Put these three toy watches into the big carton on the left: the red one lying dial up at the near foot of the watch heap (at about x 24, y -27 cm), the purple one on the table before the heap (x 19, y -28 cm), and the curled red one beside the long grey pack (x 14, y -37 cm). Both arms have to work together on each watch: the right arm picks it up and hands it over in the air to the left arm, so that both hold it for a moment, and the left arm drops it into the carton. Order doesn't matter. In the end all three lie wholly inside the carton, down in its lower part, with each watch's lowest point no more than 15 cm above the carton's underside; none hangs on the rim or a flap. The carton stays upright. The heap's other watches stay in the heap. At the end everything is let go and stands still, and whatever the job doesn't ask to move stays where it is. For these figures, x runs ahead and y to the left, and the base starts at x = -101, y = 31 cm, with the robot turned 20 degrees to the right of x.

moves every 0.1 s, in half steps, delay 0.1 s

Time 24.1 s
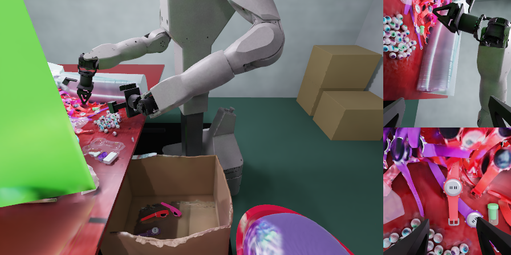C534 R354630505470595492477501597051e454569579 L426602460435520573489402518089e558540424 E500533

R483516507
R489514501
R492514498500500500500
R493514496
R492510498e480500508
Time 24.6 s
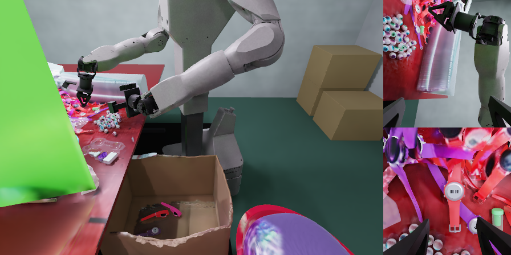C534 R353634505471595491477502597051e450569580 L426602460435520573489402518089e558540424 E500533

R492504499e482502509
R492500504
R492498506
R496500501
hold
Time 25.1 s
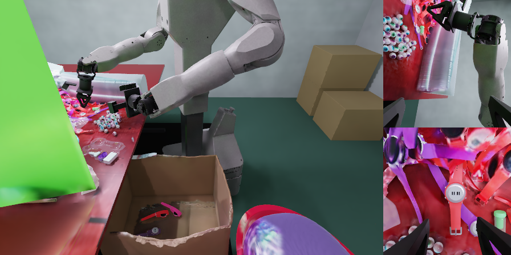C534 R352635505471595491477502597051e448568581 L426602460435520573489402518089e558540424 E500533

hold
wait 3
R489526503
R480546502
R484538503
R484530505503500499494
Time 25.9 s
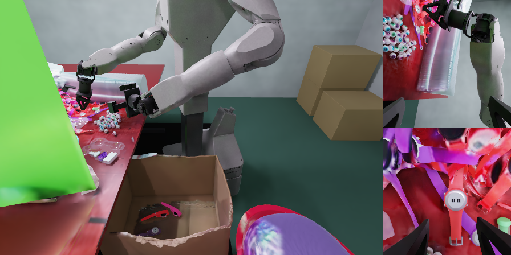C534 R350640505471595491478502597051e446567580 L426602460435520573489402518089e558540424 E500533

R485530501500500500494
R487528500
R492524499
R495522496e479492501
R494520498e479492501
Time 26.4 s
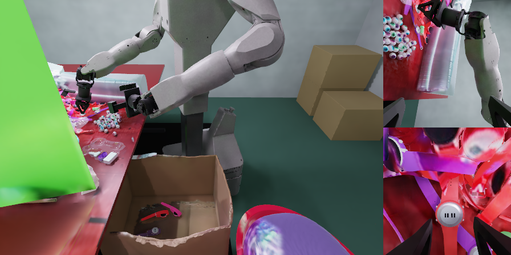C534 R347646506470595492478501598045e442565579 L426602460435520573489402518089e558540424 E500533

R492510498
R489508503
R495514503
R496516499
R499518497
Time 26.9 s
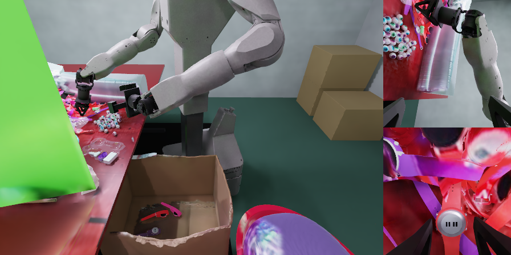C534 R346649505470595492478501598045e439564578 L426602460435520573489402518089e558540424 E500533

R499512497
R499504496
R502502494
R502502494
R504502495
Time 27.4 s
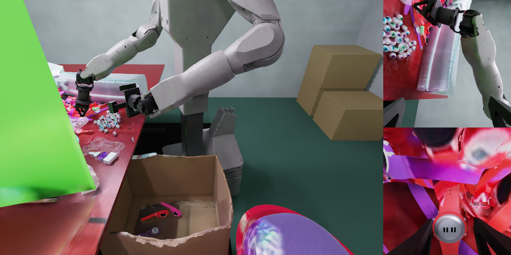C534 R345651506470595493478501598045e438563578 L426602460435520573489402518089e558540424 E500533

R503502497
R501502496e492500504
R503504499
hold
R497500503
hold
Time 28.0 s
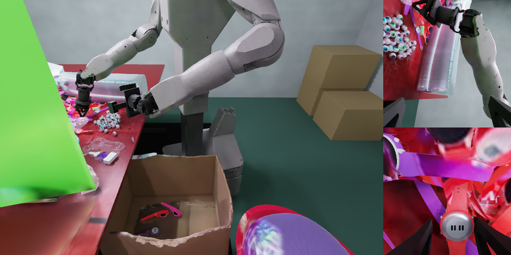C534 R346651505471595492478502597045e438563578 L426602460435520573489402518089e558540424 E500533

hold
hold
R499504504
R500506506
R499504504500500500494
R499504502500500500494 Le496492486
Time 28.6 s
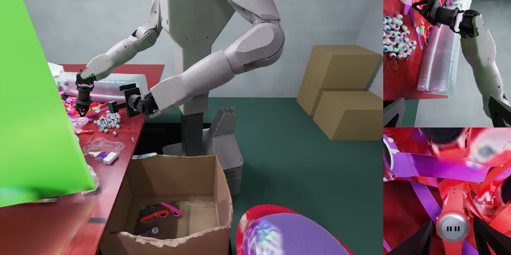C534 R345651506470595492478501597043e438563578 L426602460435520573489402518089e558540423 E500533

R502504501500500500488 Le496492486
R501502498500500500488 L502504501
R503502499500500500488 L495498496
R503502499500500500488
R502504501500500500494 L501504504
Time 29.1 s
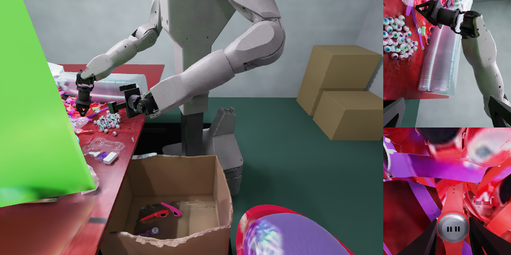C534 R345651506470595492478501597033e437563578 L426602459435521573489402519089e557539422 E500533

R500504500500500500494 L501504504
R502490501500500500494 L485504499501498498494
R504478499500498500504 L470504496503494497494
R523478505500492500500 L458504495505492497490
R546488515501488498500 L459506497508492496494e470514496
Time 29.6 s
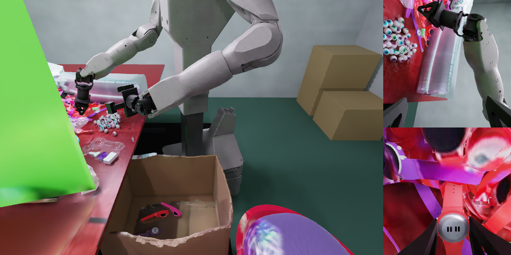C534 R345647505469595492477501597033e438564580 L422602459433521572488402517082e555540422 E500533

R560498522501484496500 L461508498506492496490e467510491
R564502523501484496500e522516568 L458506493503494497494
R557486525501484498500e516512573 L453502483503492499491
R545470529502486501500 L455504490503492497495
R536452531501486503500 L460506502506494496491e471514499
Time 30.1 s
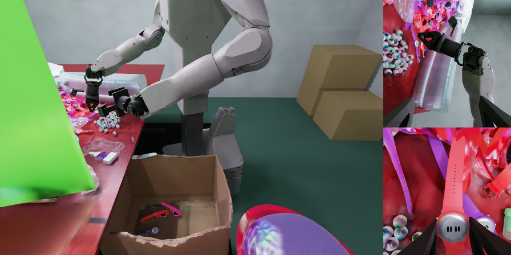C534 R359643508472595487464502593033e444567594 L412603458429519568484402511067e549544423 E500533

R541446522498486499500 L463508505506494496494e470510496
R532468512498490499500e495496553 L473506498
R527466509494488500500e481488559 L474500489500496500493
R518448510491484501500 L476506496503496499494
R503430511490486505500 L473508500
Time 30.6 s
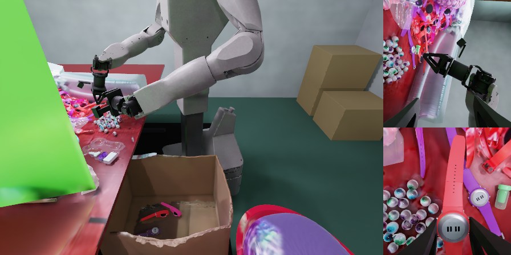C534 R368632510474595481454505588033e445567608 L406604458428518566481402507055e544547424 E500533

R514434502488482505500e466474567 L472506508503496499500e476506496
R528438492485478501500e456466572 L474508510e477504495
R524442491485478501500 L475506505501498498500
R504444487487480506500 L471504499
R517454466486474506500e447462535 L470508509501496498500
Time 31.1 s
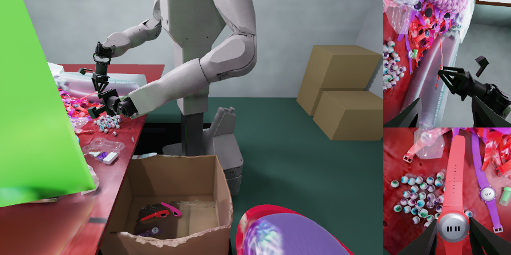C534 R373616509476590465438514577033e438560622 L399605460426518565480402505054e538549425 E500533

R527476469489480503500e446462529 L475506511
R523482461491480503500 L481508519
R509482459491480508500 L482512515
R517488453492480506500e454474493 L481512513
R515498473495488503500e456472498 L487506506
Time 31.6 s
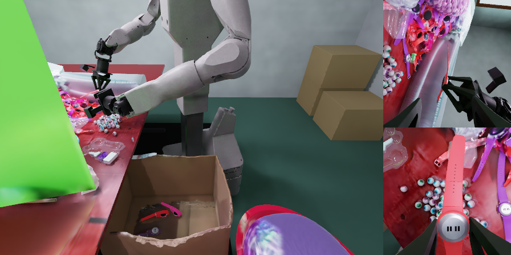C534 R381612499482587453425519564033e429554625 L394606464426518564479402503054e535552427 E500533

R505494477496490501500 L491506508e489500496
R492488480494492504500 L492510506e487500494
R500494479497490503500 L490506505
R513500479497490501500e466478493 L489502496
R510500482497492501500e464476495 L492504499
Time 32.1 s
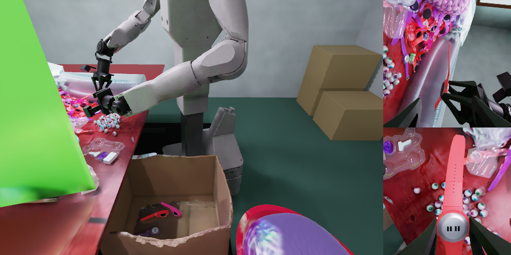C534 R385612493486585449419520555033e423550624 L392607467426518565480402503054e532553428 E500533

R499492485496494501500 L494508500
R484486484496498505500 L495508503
R498496487497496503500 L495506503
R507502485497494501500e475484494 L495506503
R507502492e472480495 L497508501
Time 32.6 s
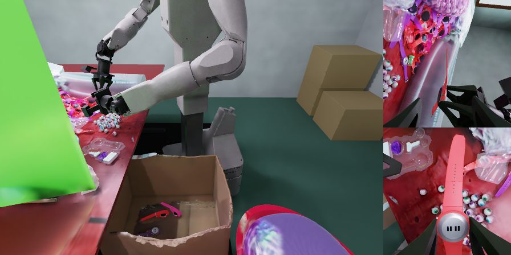C534 R388612489488583446416521550033e418547623 L391607467425517564480402503054e531553428 E500533

R493494496 L497506501
R481486494 L500506500
R492496499 L500506500
L500506500
L500506500
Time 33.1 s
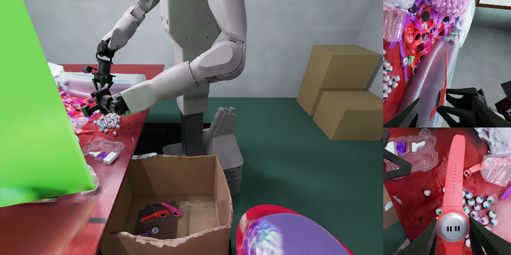C534 R388611488489583445416522549033e415545622 L390607467425518564480402503054e531554429 E500533

L500506500
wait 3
L480508517
L462510532
L464504533
L469500530
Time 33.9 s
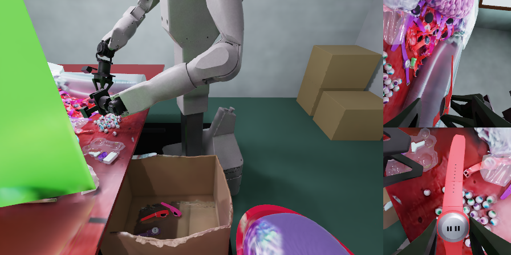C534 R388611488489583445416521549033e415545622 L387609470425519564478402503054e528556431 E500533

L474504523
L475508517
L482504511
L485502514
L488506511
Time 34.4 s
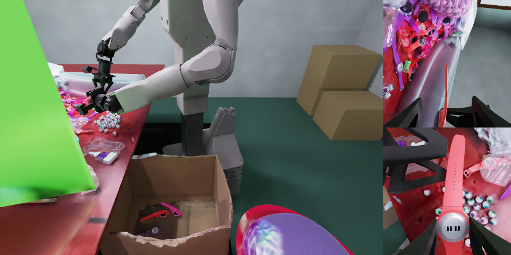C534 R388611488489583445416521549033e415545622 L381609475425518564479402503054e523559435 E500533

L489506509
L488504511
L486504510e484502499
L486506510e484502499
L490502505
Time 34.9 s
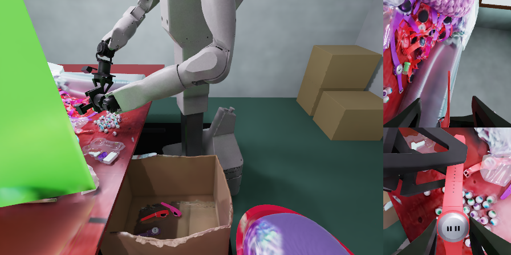C534 R388611488489583445416521549033e415545622 L379611478426519564479402504054e520559436 E500533

L493498496499500502494
L497498497499502502494
L499500497502500501488
L501498498502500501488
L502500501500500500488
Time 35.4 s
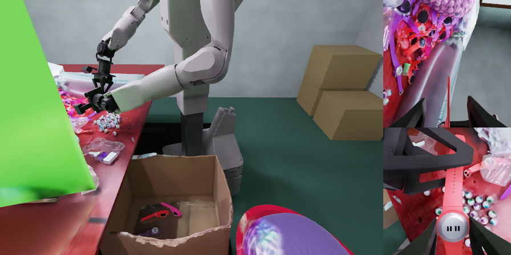C534 R388611488489583445416521549033e415545622 L377611478426519564479402504041e519559436 E500533

L500500500500500500488
L501502498500500500488
L500502500500500500488
L500500500500500500488
L500500500500500500489
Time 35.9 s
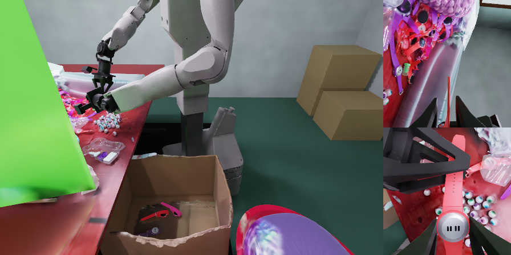C534 R388611488489583445416521549033e415545622 L377611478426519564479402504014e519559436 E500533

L501502498500500500492
L500502500500500500494
L500502500500500500495
hold
hold
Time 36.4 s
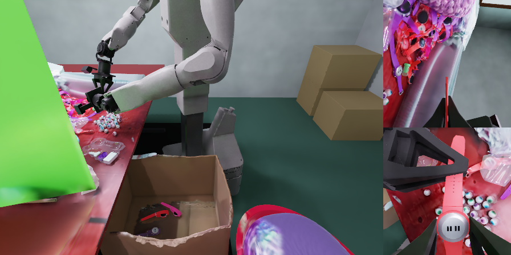C534 R388611488489583445416521549033e415545622 L377611478426519564479402504003e519559436 E500533

hold
L500502500500500500504
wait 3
R498502499500500500518
R498502499500500500518
R500502500500500500512
hold
hold
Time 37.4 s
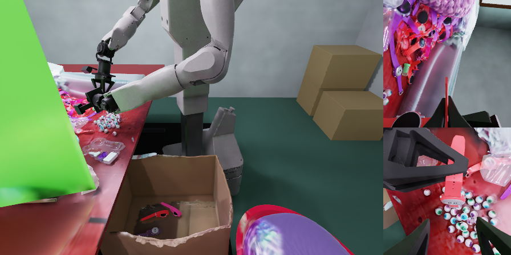C534 R388611488489583445416521549050e415545623 L377611478426519564479402504003e519559436 E500533

hold
R503478516
R507456530
R500456538 L523498482
R491472539504500499500 L546494462
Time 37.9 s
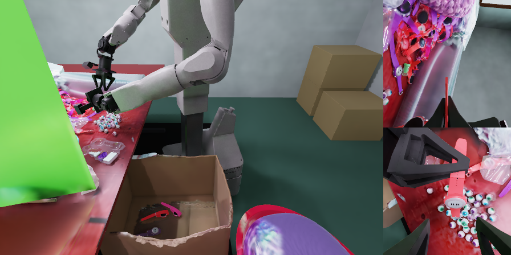C534 R389605490489582444415521549050e415543626 L377611478426518564479402504003e520559435 E500533

R493486534e477468526 L555494455
R489500528506500500500e472466516 L562510453491500495500
R471504524508500502500 L564514460487502494500
R458508524507500504500 L567512463487504496500
R476510515 L543512472492502498500
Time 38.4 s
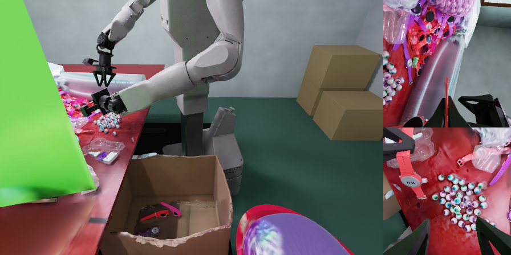C534 R387604498490585448415520549050e411537631 L390609468427522564478403508003e529553428 E500533

R484516518506500500500e479480500 L545516471489500496500
R483520520509500499500e475476498 L552516469485502495500
R470516522508500501500 L565518467483504494500
R467502510 L550522468487502494500
R476510515506500502500 L548522467487500494500e534478486
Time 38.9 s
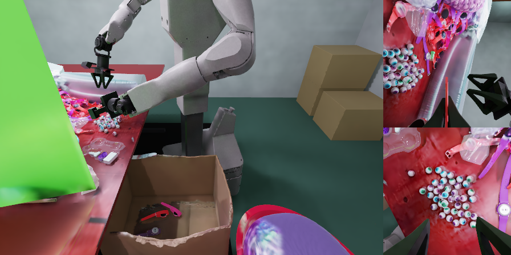C534 R382608502490588454415517550050e408533631 L402613461429532563475405519003e538546421 E500533

R481520521508498501500e478478497 L555520467485502495500e538474485
R479524525511498499500e474472496 L565520467481504494500
R475508513 L556524476488502492500
R464498507503500503500 L551522472487502494500
R474512515506498502500 L554518469485502495500
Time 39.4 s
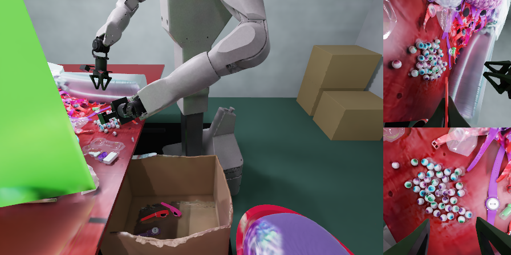C534 R377612507490591459415514550050e404529630 L415618452432543559470410532003e546537415 E500533

R477524524508498501500 L564520464481504494500
R486518518 L550518470487502494500
R484516516506500500500e487488496 L549518472487502494500
R480516517508500501500e485486493 L554520469485502495500
R469514519508500501500 L565520467481504494500e532462485
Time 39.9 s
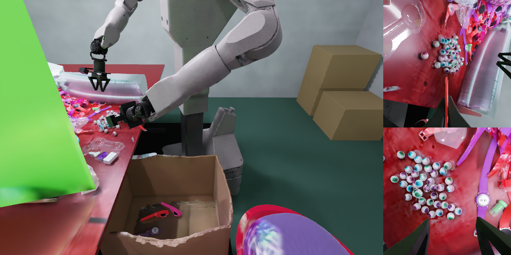C534 R375617512490593465414510550050e403528630 L425620446434552555468415542003e551530411 E500533

R475506511 L554520471487502494500e525472489
R482512511504498499500 L553520473487500494500
R484520516506498500500 L561524475485502493500
R478524522510498501500 L566522465483504493500
R483512513506500500500 L552518470487504494500
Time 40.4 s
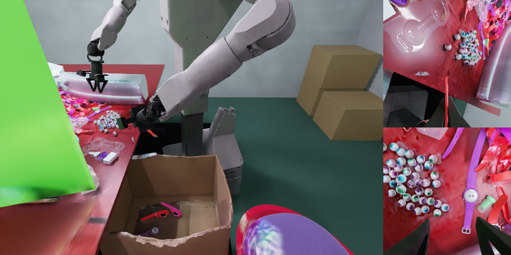C534 R369621517491595470414508550050e401526629 L438624438437561549466422553003e556521407 E500533

R484514510506500500500 L547516471487502494500
R484520512506498500500 L553518465483502494500
R479526514508498501500 L565522460481502494500
R484518510 L553520473487502494500e513474492
R488516505504500499500 L552518475487502494500e513476494
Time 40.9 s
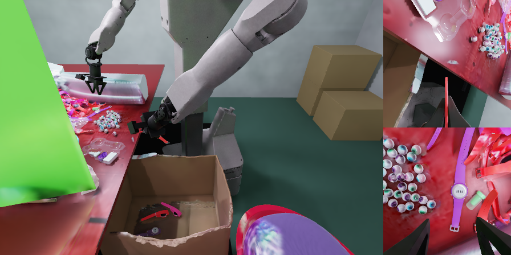C534 R365626521491597476414504550050e401526627 L451628429441570541463432564003e559512403 E500533

R491520501 L554518471485502493500
R489526503506498500500 L569524468483504493500
R493518502 L554520475488504492500
R495516496e506516489 L550518474487502494500
R496520492e507520485 L559520469485502493500
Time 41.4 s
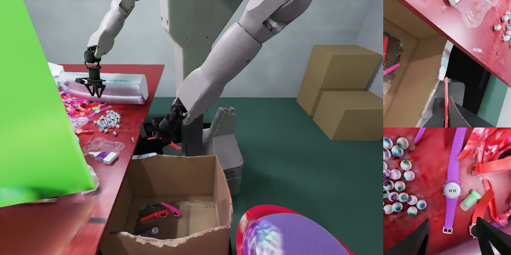C534 R362630522491597479413503550050e400527624 L463632422445577533462442572003e560503400 E500533

R497528495502500501500 L566522465483504494500
R511530499 L555520474487504494500
R509522497 L543516476489502494500
R502516494501500498500 L536514478489500494500
R496514494 L534512479491500495500
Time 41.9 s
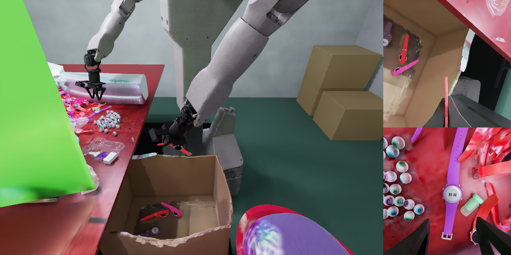C534 R362635521491598480413502550050e401530621 L473635416448582526461451578003e560498399 E500533

R500514494 L532512485493502496500
R502512494 L527512488494502498500
R503512497502500501500 L523510488494502498500
R503510497 L520508490
R504510495 L520508490495500496500
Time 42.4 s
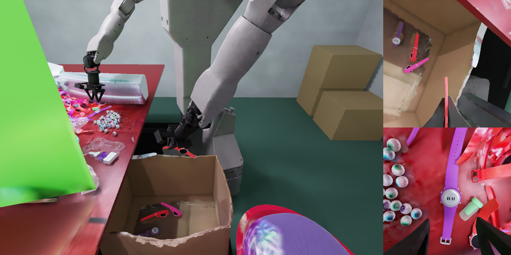C534 R361637520491598481413502550050e401530619 L479636413450584522461456581003e560496398 E500533

R503510497 L518508489494500498500
R502510501 L520508492
R502508501 L514506496
R503506499 L511506497
R503504497e506512500 L504504499
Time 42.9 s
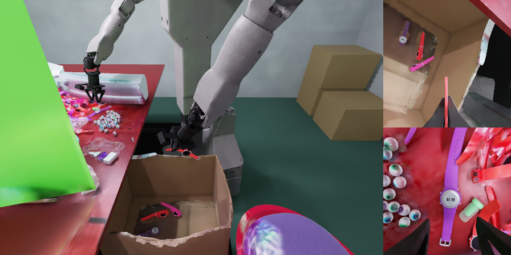C534 R361638521491598482413501550050e401531619 L481637411451585520461458582003e560495397 E500533

R503504497e506512500 L504504499
R507506498 L504504499
R504506501 L504504499
L504502501
L502502501
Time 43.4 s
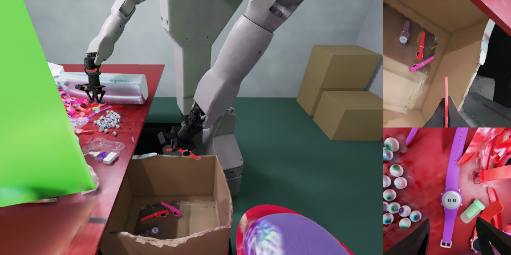C534 R361639520490598481413501550050e402532619 L482637411451585520461458582003e560495397 E500533

hold
hold
hold
R500512500 L502520475492500498500
R501522498 L503538451487502494500
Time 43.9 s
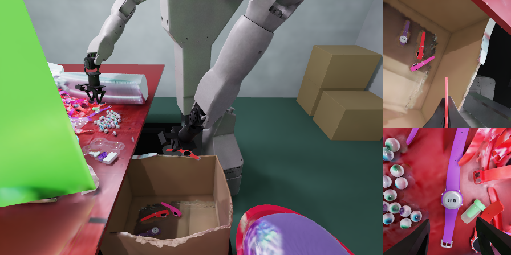C534 R361639520491598481413501550050e402532618 L483638410452585519462460583003e560497398 E500533

R501526496 L503548440487500494500
R503528497 L495546444488500498500
R501530496 L496546442486500498500
R499528496 L497544444487500496500
R499524496500502500494 L496548446489500496500
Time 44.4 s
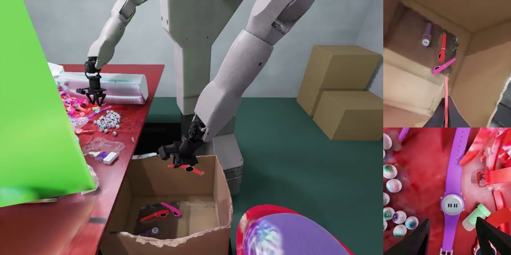C534 R361645520491598482413501550050e403535615 L485649395457590510461472588003e562507403 E500533

R500520494500502500494e514522490 L494552446488500498500
R499520496e515522492 L495552450490498499500
R504522499 L494558460492498498500
R506520500 L495562463492500498500
R501514498 L493560464494500500500
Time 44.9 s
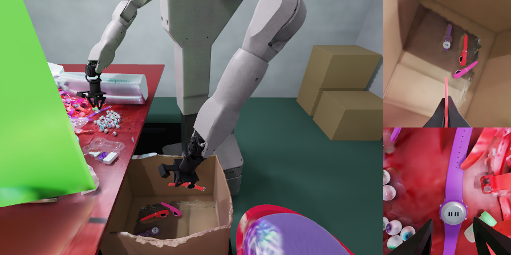C534 R361649519491598482414501551044e405538613 L486661384460591502461481590003e561519408 E500533

R497512495 L492564472496498501500
R497512495 L493570475
R499514497 L492570480497498501500
R501514498 L491572489
R499514497 L490570491
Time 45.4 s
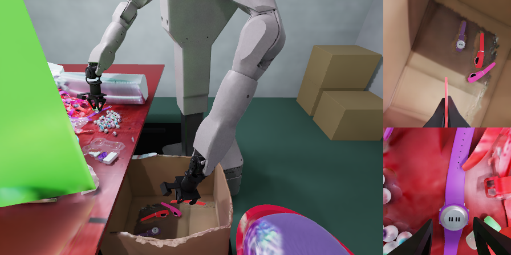C534 R361652519491598482414501551044e406539611 L488679377461592499462484591003e553536417 E500533

R499514496 L490566492
R499510496e509514497 L486544498
R501508496e509514497 L486536498
R504510499 L490534497
R504510501 L495532488
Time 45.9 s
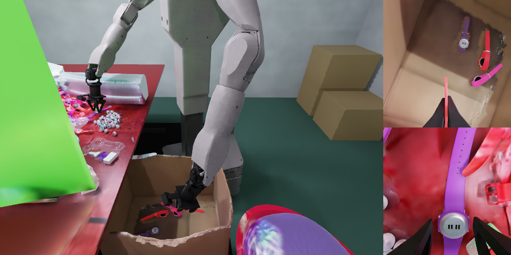C534 R360653518490598482414501551044e407540609 L488690376461592499461484591003e543548425 E500533

R500508500 L492528498
R499506497 L491524503
R501506498 L491522501
R501504498 L494518500
R501504498 L492516498
